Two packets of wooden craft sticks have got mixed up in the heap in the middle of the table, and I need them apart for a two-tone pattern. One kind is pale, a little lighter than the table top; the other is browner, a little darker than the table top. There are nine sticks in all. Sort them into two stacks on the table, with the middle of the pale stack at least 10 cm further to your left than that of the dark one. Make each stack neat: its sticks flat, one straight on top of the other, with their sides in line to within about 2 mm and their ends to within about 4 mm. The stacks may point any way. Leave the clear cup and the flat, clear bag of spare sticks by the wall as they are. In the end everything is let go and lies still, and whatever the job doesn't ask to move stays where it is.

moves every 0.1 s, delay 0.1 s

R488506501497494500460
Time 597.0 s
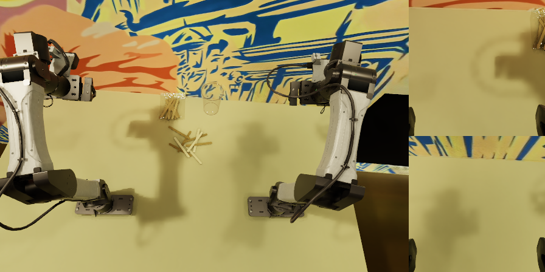C562 R582654366501587548600498500098 L406654366501588547600501497098

R477511503494489500460
R466517504492486500460
R463521505492487499463
R462521504493488499475
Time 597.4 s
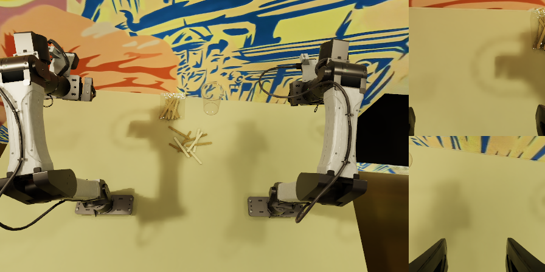C562 R572659367495590542599499514031 L406654366501588547600501497098

R463521505494490498492
R464520506495491498500
R464520507494492498500
R465520507494492498500
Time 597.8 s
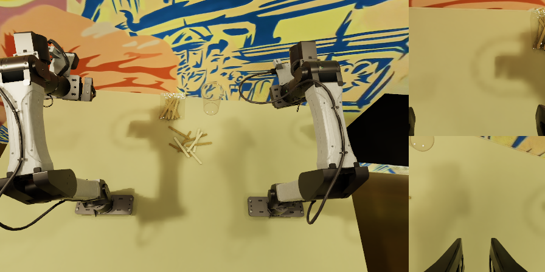C562 R559665368491593534596499529023 L406654366501588547600501497098

R464520507495492498500
R464520506495492498500
R463520506495492498500
R463520507495492498500
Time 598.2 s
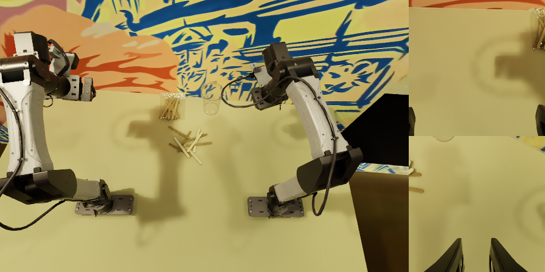C562 R546672369489596527591499541023 L406654366501588547600501497098

R463520507495492498500
R462518508495491497500
R461516509497491497500
R460513510498491498500
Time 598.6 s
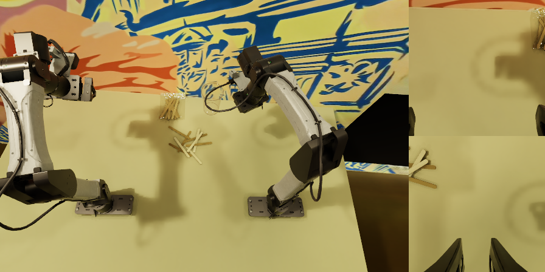C562 R536679370490598517586500551023 L406654366501588547600501497098

R460512510498491498500
R460511511499491499500
R460512511498490498500
R460513510498490498500
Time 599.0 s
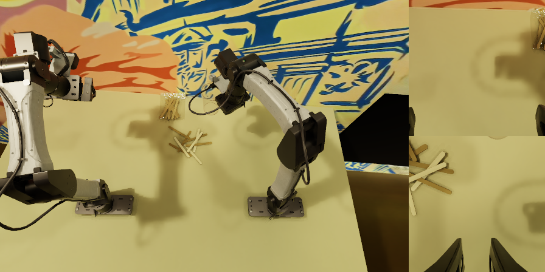C562 R523686372492599511580500561023 L406654366501588547600501497098

R459514509498489497500
R460515507497489497500
R460515507497488496500
R460515508497487496500
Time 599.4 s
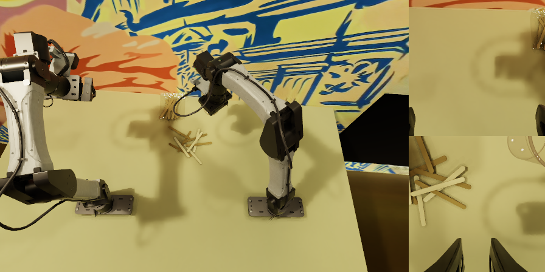C562 R510692375494600506573500569023 L406654366501588547600501497098

R460515508498487497500
R459516507498487497500
R460517507498487496500
R459518507498486496500
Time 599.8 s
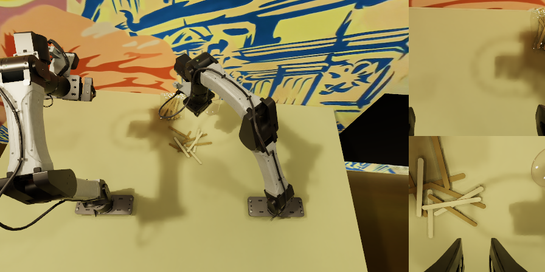C562 R497698377498600500564501577023 L406654366501588547600501497098

R464523505500490498500
R472524503501494499500
R479520501501497499500
R483515501
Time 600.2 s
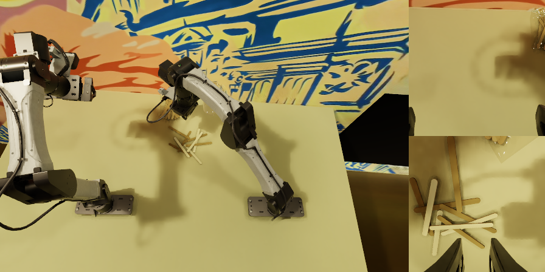C562 R486706378501600498556501583023 L406654366501588547600501497098

R485513501
R491509500
R494509498
R496509498
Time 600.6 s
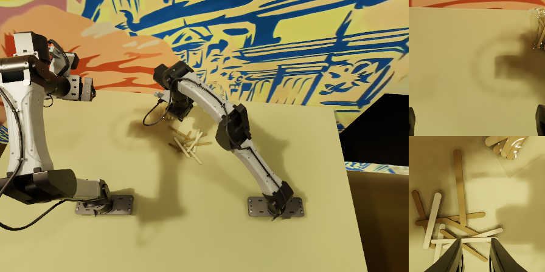C562 R482710378501600499555500584023 L406654366501588547600501497098

R497511497
R497506497
R495501497
R496498497
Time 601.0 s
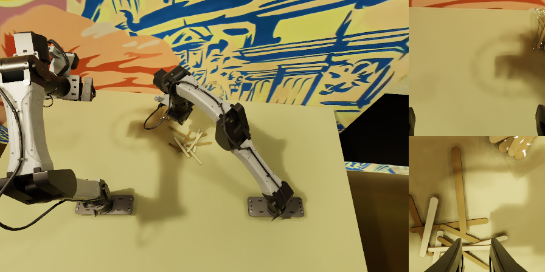C562 R482716377504600496555501584023 L406654366501588547600501497098

R495492498503500503500
R496487499503500503500
R496482499503500503500
R495480500504501504500
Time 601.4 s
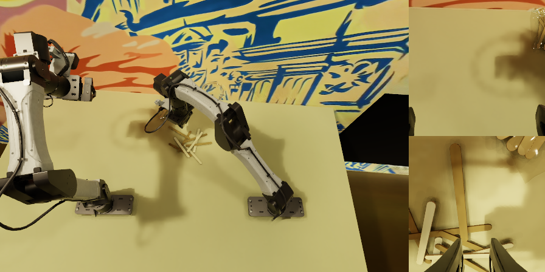C562 R482720377505600495555501584023 L406654366501588547600501497098

R495480501504501504500
R495480500504500504500
R496483500503500503500
R497490500
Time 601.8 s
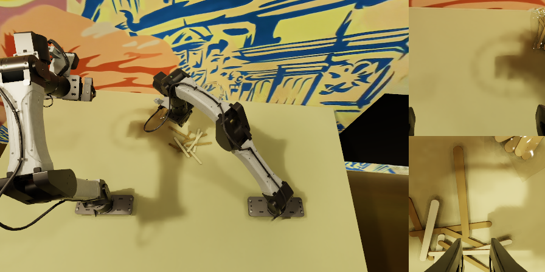C562 R481716376503600497555501584023 L406654366501588547600501497098

R499498501
hold
hold
hold
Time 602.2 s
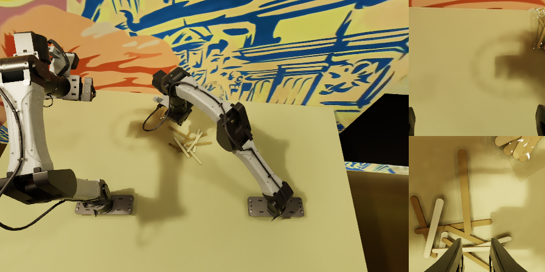C562 R481715376502600499555500584023 L406654366501588547600501497098

R500502501
R501503500
R501504500
R501505499
